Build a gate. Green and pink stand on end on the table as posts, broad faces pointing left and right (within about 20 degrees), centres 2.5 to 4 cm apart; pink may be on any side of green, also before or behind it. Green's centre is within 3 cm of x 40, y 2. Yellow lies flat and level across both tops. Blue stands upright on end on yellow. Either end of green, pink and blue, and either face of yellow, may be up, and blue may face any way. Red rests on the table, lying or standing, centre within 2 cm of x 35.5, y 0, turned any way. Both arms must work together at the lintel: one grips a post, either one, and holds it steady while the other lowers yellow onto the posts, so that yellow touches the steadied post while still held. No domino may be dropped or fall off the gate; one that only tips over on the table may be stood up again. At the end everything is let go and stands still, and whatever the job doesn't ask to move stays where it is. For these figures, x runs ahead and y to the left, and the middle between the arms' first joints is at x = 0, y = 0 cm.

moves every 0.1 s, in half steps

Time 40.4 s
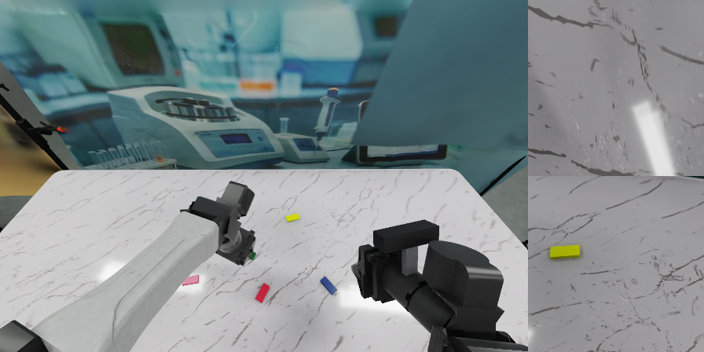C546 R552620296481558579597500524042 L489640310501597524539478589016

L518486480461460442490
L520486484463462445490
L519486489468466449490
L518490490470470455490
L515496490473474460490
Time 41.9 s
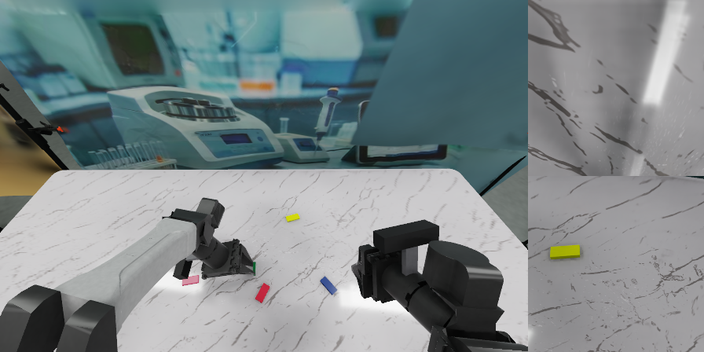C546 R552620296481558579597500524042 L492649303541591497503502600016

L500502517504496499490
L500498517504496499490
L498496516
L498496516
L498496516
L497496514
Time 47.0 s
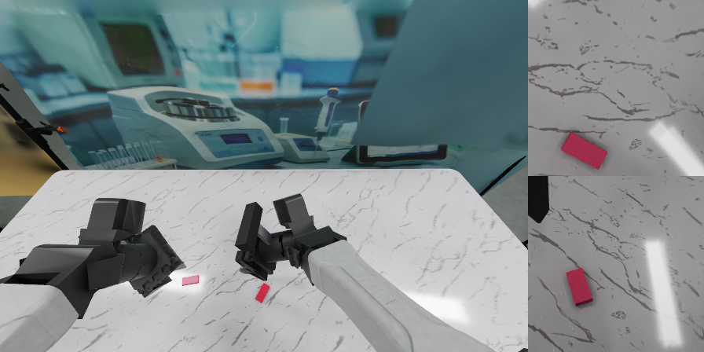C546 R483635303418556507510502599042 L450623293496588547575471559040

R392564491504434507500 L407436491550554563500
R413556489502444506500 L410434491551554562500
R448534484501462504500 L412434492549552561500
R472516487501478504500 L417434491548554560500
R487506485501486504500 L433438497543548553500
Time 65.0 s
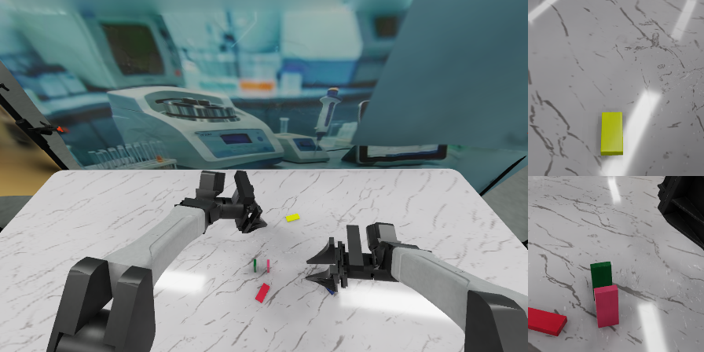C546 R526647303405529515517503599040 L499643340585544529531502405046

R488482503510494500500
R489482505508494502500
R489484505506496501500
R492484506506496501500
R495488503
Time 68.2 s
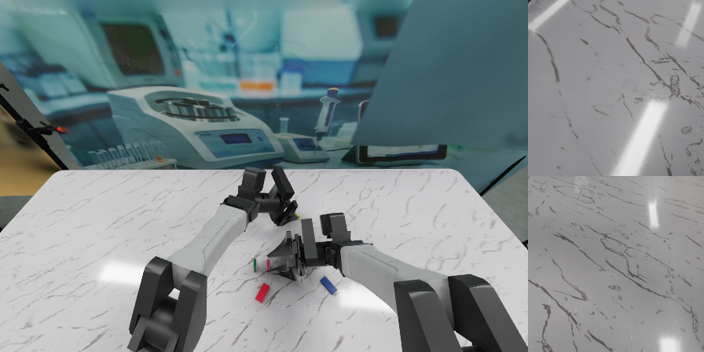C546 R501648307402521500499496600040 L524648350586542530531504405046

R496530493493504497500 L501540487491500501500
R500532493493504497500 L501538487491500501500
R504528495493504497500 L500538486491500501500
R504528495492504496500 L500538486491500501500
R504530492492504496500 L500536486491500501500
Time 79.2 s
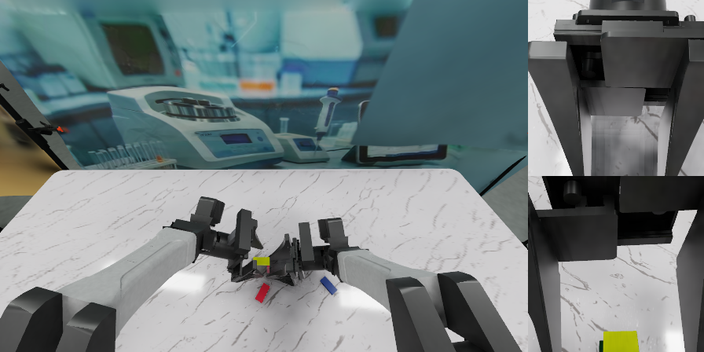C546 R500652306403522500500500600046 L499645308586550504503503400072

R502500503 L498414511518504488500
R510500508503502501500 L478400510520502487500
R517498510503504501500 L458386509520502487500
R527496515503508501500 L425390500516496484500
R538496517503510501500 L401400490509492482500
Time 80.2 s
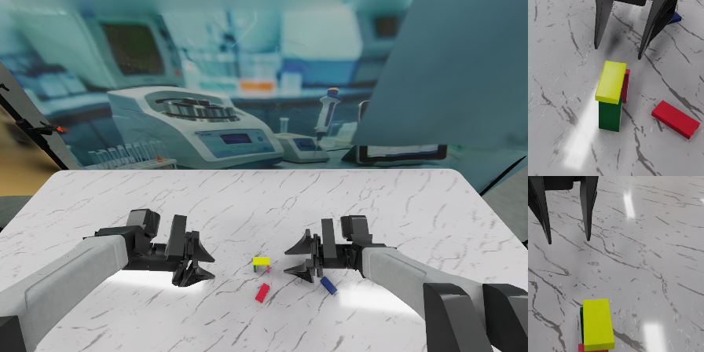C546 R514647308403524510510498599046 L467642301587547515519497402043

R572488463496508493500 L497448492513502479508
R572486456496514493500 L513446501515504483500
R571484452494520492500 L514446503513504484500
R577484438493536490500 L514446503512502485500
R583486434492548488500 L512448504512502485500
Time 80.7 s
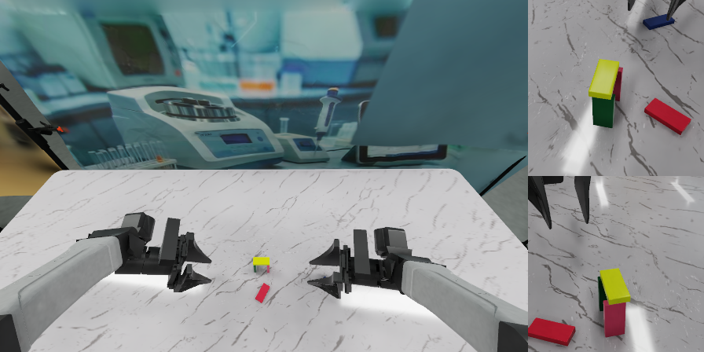C546 R528642298407529523524500597046 L466641300588544515518497402046

R596492431494562487500 L512450507513500487500
R605492441494570485500 L507458507509500489500
R611502447494576485500 L504472507507500493500
R614508447494578485500 L502490503
R600516454494568487500
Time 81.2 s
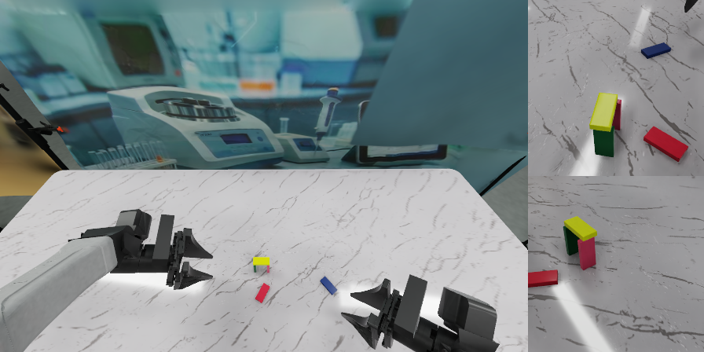C546 R547641281429538559564500577046 L468635300591538516517501402046

R586522459493560490500 L498500504
R553518481494538494500 L498502504
R529516493496520498500 L498502504
R514512503497510499500
R508510502
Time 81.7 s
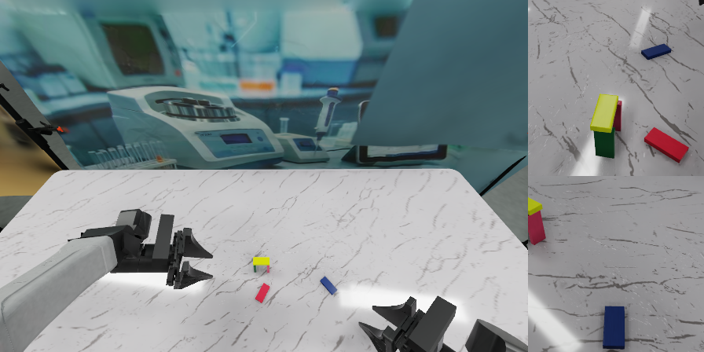C546 R556642277443541571578498563046 L468635300591538517517501402046

R504512499
R502512499 L498504501
R502510499 L498504501
R502508499 L498504501
R500506500 L500504500
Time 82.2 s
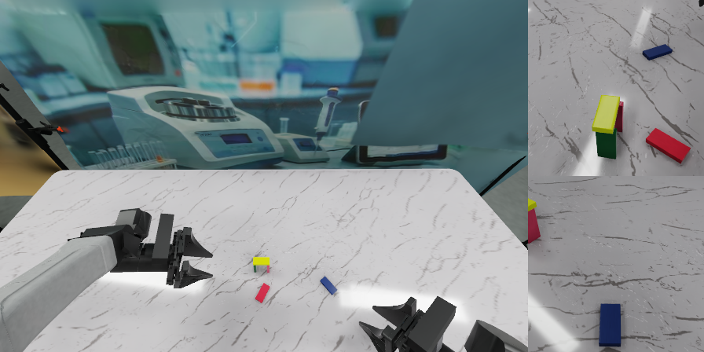C546 R556643277444542572579498562046 L468635301591538517517502402046

R499506498 L499504498
L499506498
L497506499
L499504498
L499504498
R485500517 L499504498
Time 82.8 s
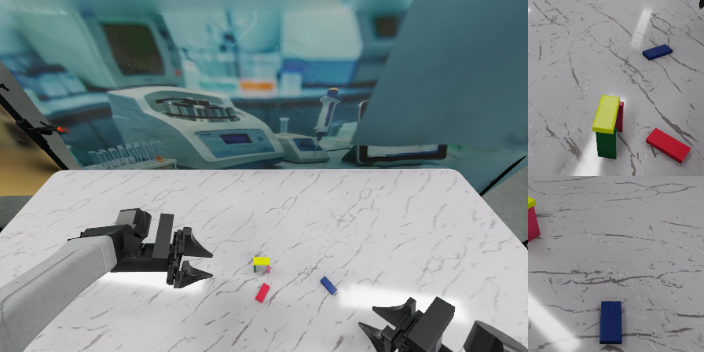C546 R556643277445542572579499561046 L468635301591538517517502402046

R471500536 L499504498
R449498564500498500500 L499504498
R438496583 L500504500
R444490596506504501500
R455480605510508500500
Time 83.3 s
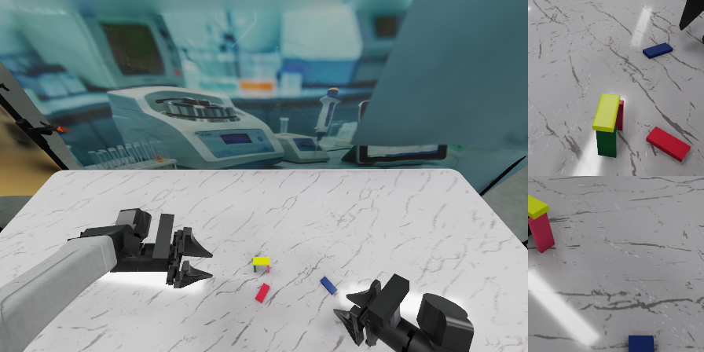C546 R544648286441546566576504565046 L468635301591539517517502402046

R473480593513510498500
R483488574513510498500
R494502548512508499500
R500512532507506500500
R501514523507502500500
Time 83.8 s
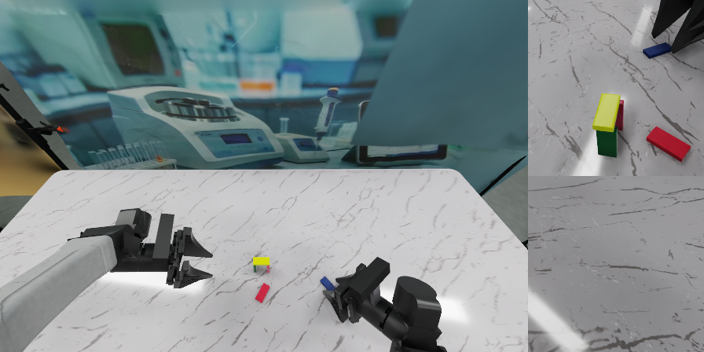C546 R541651295444544570579502562046 L468635301591539517517502402046

R500514517507500500500
R496512512507500500500
R496510508506498498500
R496504505
R496502505
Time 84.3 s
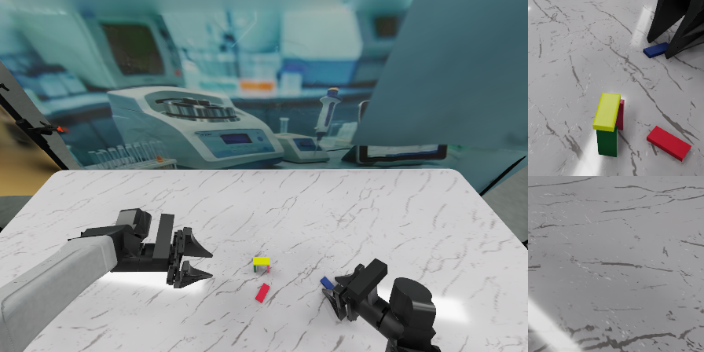C546 R541654297444543571579500561046 L468635301591539517517502402046

R495500503
R496500501
R496502501
R496500501
R496500501
R496502501
R496502501
hold
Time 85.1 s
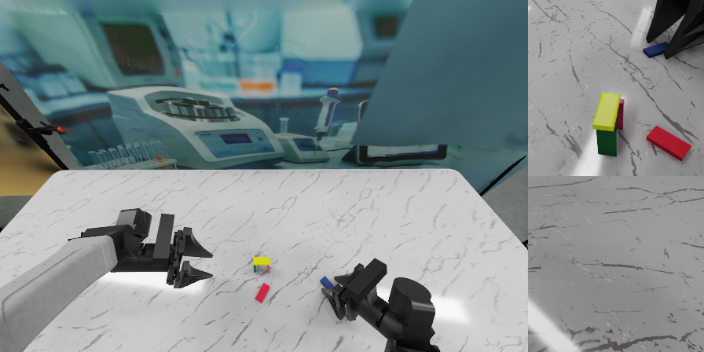C546 R541654297444542571579500562046 L468635301591539517517502402046

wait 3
R500502500
R502504499
R503504501
R502506499
R502506499498502501463
R503506498498502501463
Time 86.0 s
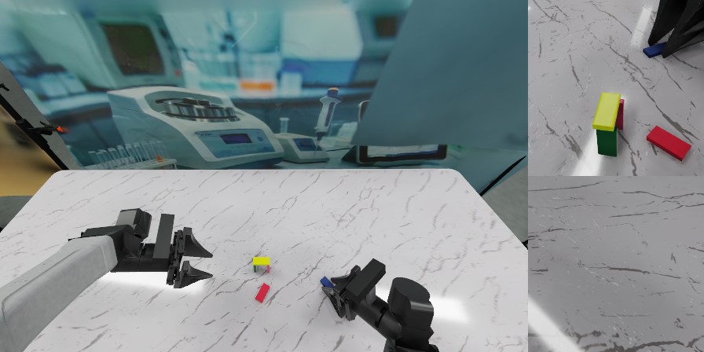C546 R540653297442541571577500563024 L468635301591539517517502402046

R507504500497504499476
R509504499497504499494
R509504499497504499494
R509504499497504499494
R506500498
R506494498
R503480498
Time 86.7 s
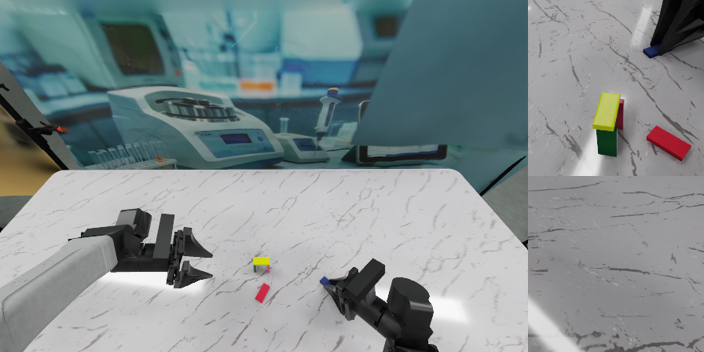C546 R540653297442541571577500563016 L468635301591539517517502402046

R505466497
R501450497496504501490
R495432503495506503490
R485424513488516511490
R473426513477526516490
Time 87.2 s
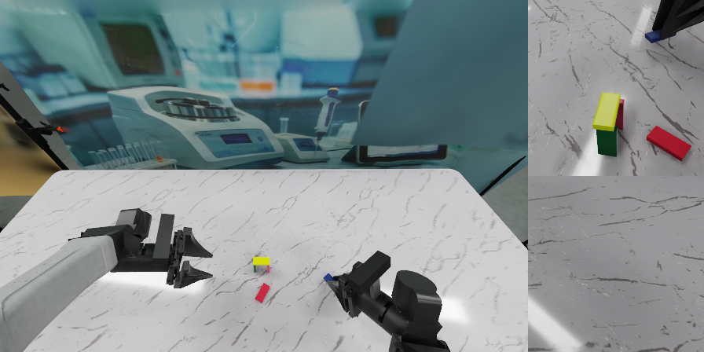C546 R540646298447546572581503558016 L468635301591539517517502402046

R461438510462538523490
R457450505451548528490
R459458504444556531490
R461462502440560533490
R461464500440562533490
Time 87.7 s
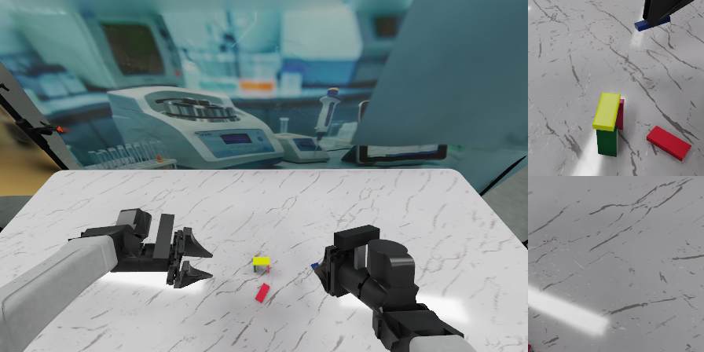C546 R531636301459559570591526531016 L468635301591539517517502402046

R460470498439564534490
R458480495436564534490
R458488492433564533490
R457486490435562532490
R454480490436562534490
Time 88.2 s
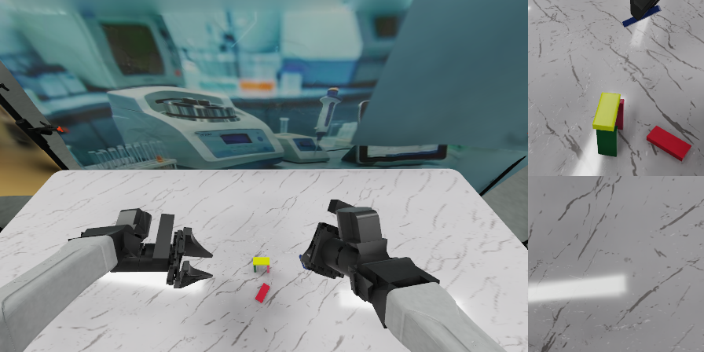C546 R522631304471576558588545485016 L468635301591539517517502402046

R454478490438562533490
R452478489438562533490
R449478489438562533490
R448478487436562534490
R446476488436562534490
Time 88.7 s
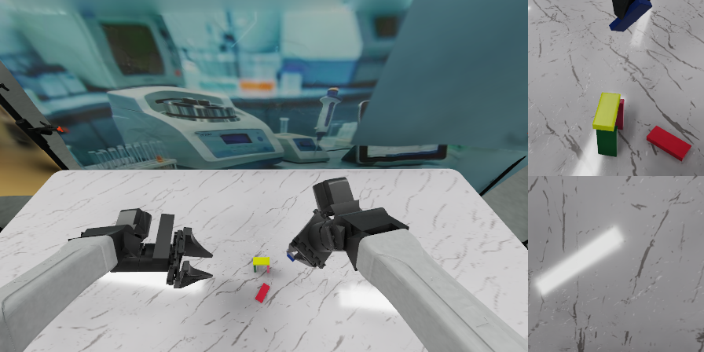C546 R514627307476589538567544441016 L468635301591539517517502402046

R447474490438562533490
R443474488439560534490
R441472487440558536490
R442474486443554534490
R444474489446552531490
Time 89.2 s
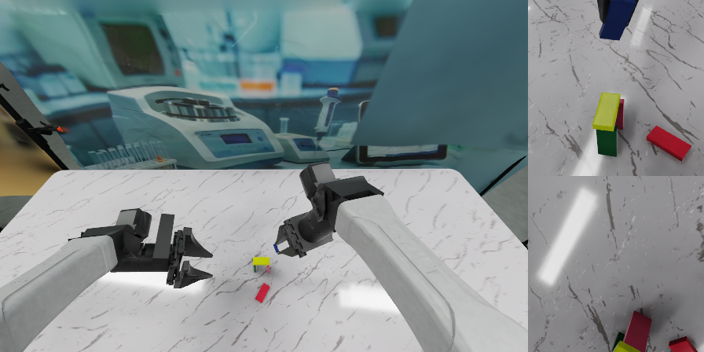C546 R506625308472594517535526410016 L468635301591539517517502402046

R447476490452546530490
R449476493457542529490
R455480494462538526490
R458484499468532524490
R464494500477526520490
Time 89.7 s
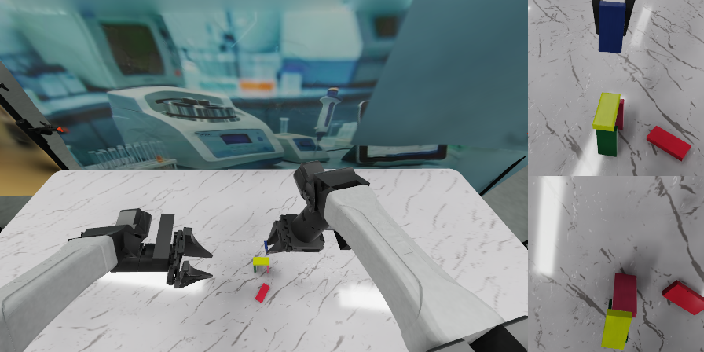C546 R501624307464593502512507401016 L468635301591539517517502402046

R469504501483518518490
R475516502490512514490
R479528502493508512490
R482532505497506509490
R481528508500504510490
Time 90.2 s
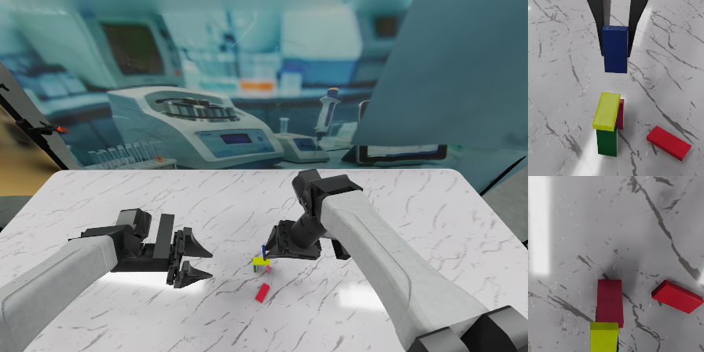C546 R500629306463593498505500400016 L468635301591539517517502402046

R479512512502502511490
R479502512503502512490
R481496511503502512490
R481494508502502511490
R482494505502502511490
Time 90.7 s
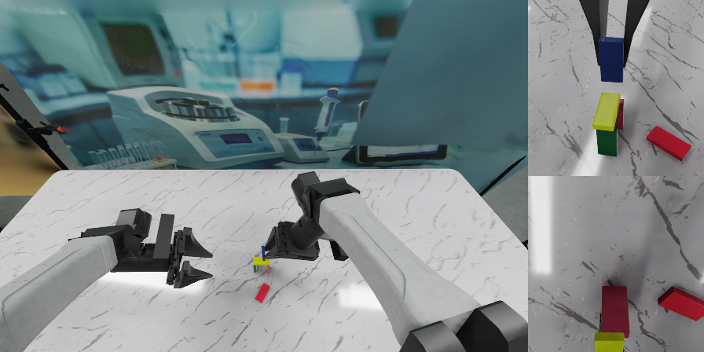C546 R499631307462592499505501400016 L468635301591539517517502402046

R483494504501502509490
R486494505501502509490
R491492504502500506490
R495494503
hold
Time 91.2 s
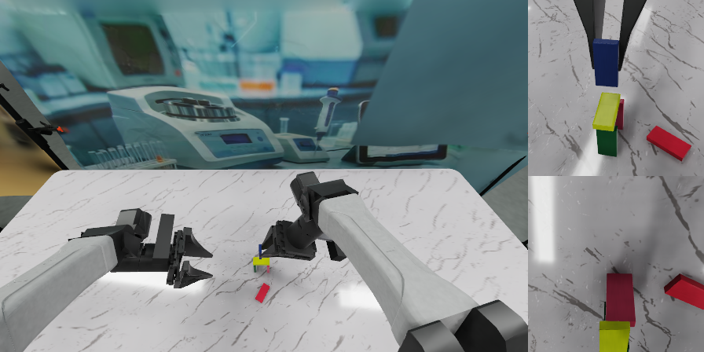C546 R497630308458591499504501400016 L468635301591539517517502402046

hold
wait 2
R502506499
R500512500501500497490
R500522500499500496490
R500530500500502493490
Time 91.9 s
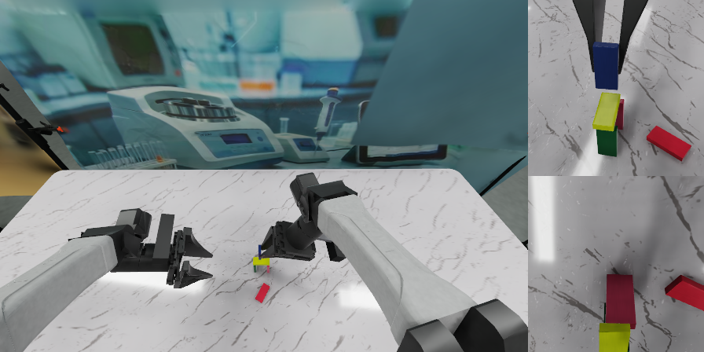C546 R497631308458591499505502400016 L468635301591539517517502402046

R501538502499502491490
R504542502500502490490
R505538504502502492490
R508534504502502492490
R506524506500500493490
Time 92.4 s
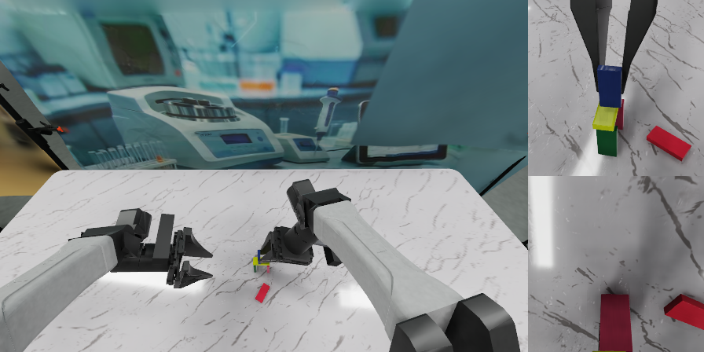C546 R497636307460592499504501400016 L468635301591539517517502402046

R506516506
R506512506
R504508507
R504506507
R504504507
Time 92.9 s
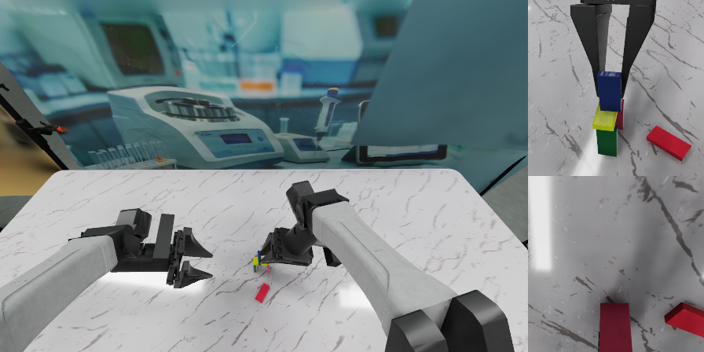C546 R497638307461592498504500400016 L468635301591539517517502402046

R503504505
R502500503
hold
hold
hold
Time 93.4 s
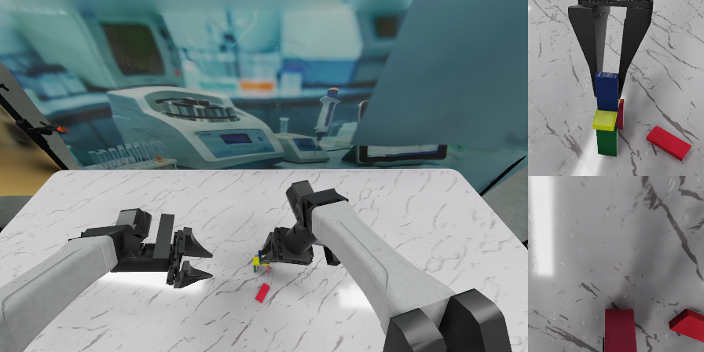C546 R497638308462593499504501400016 L468635301591539517517502402046

hold
hold
R500498500501500502540
R500498500501500502540
R500498500501500502540
R500498500501500502529
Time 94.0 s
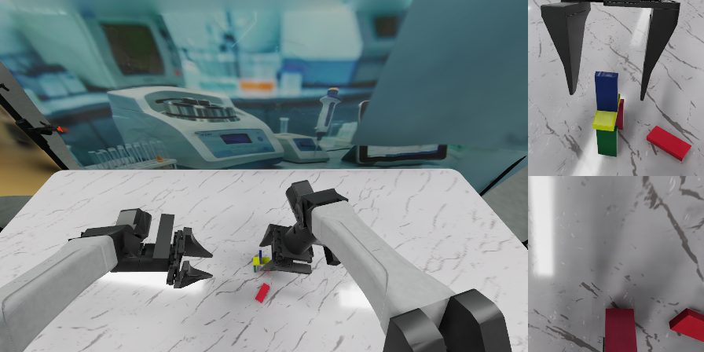C546 R497638308462593499504501400064 L468635301591539517517502402046

R500490500503500501511
R500484500504500502506
R503468501507500503500
R507454503509500503500
R522440504512500504500
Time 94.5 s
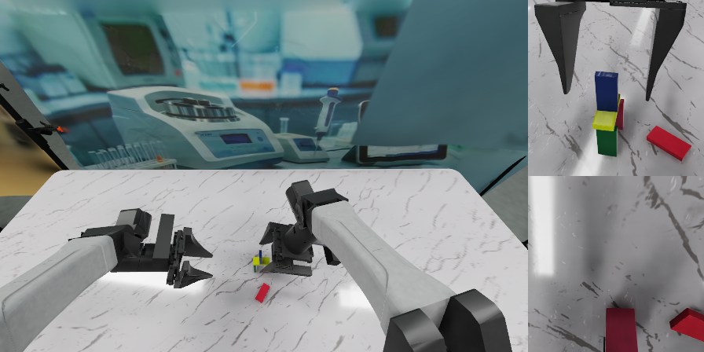C546 R497638308462593500504501400072 L468635301591539517517502402046

R537426504512502504500
R560422503512502504500
R583424504509502503500
R595430501507500503500
R597436497
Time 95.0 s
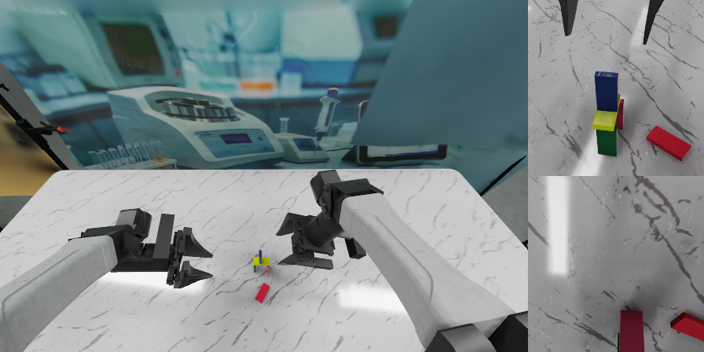C546 R510630310462592505502506400072 L468635301591539517517502402046

R580442489
R564446483502494503500
R535454481502494503500
R516460484502496503500
R503464486503496505500
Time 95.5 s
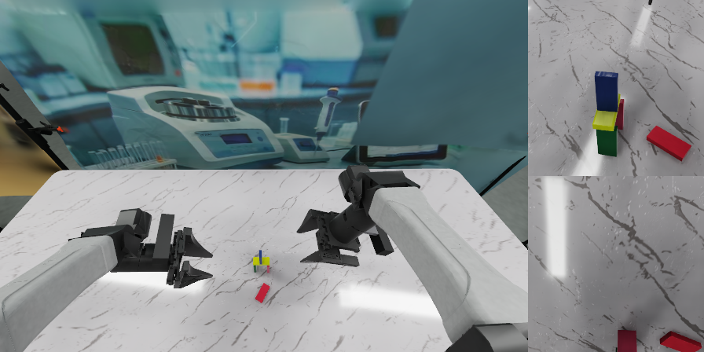C546 R521626310462593503503504400072 L468635301591539517517502402046

R499466491505498504500
R498466494505498504500
R499466496505500504500
R499468496505500504500
R499478498
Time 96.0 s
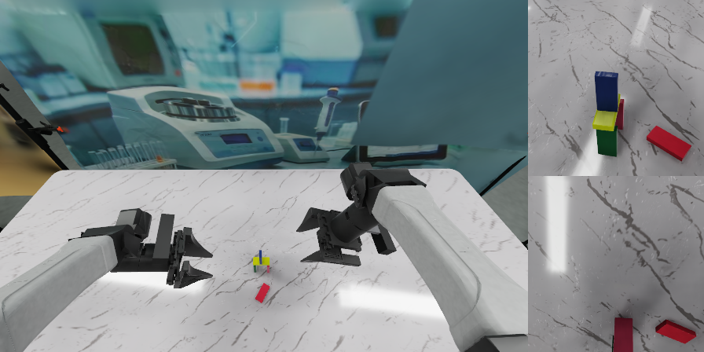C546 R521623309461592504504506400072 L468635301591539517517502402046

R499490498
hold
R500508500
R500508500
R500508500
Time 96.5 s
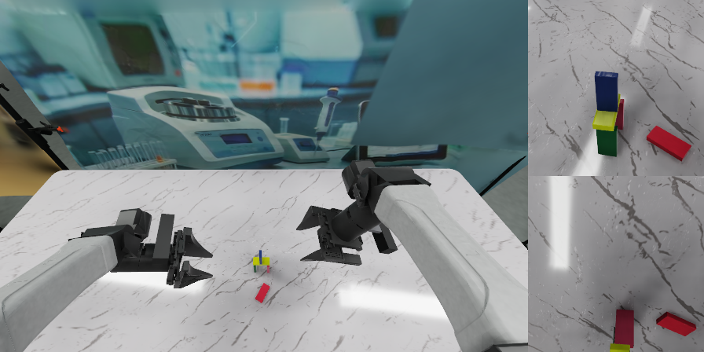C546 R520621309460592505504507400072 L468635301591539517517502402046

R503508501
R500508500
R500508500
R500506500
R500506500
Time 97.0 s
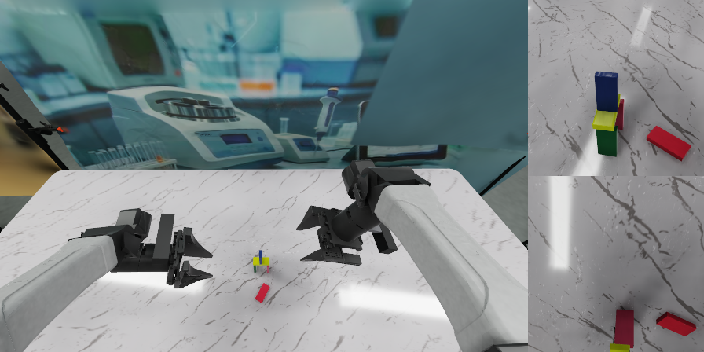C546 R520621309460592505504507400072 L468635301591539517517502402046

R500506500
R500506500
R502506499
R500506500
R500506500
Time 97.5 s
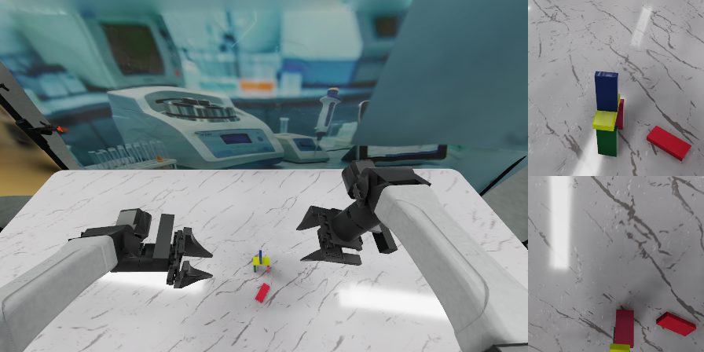C546 R520621309460592505504507400072 L468635301591539517517502402046

R500506500
R503506501
R503506501
R500506500
R500506500
R500506500
done
